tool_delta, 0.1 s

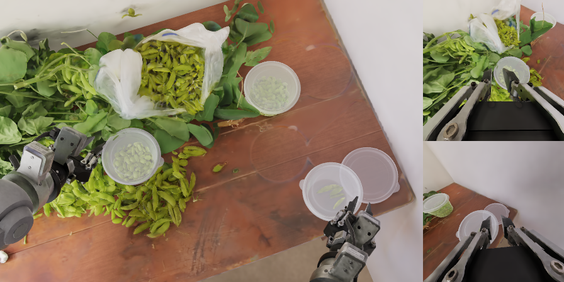R 287 1162 232, 40 57 72, 88 0 -48, 24. L -222 1141 347, 34 72 60, 87 0 -49, 25. Camera 1284, 0 96 29, 100 0 0

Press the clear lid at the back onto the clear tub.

R517500487500501501501 L500500500500500500501
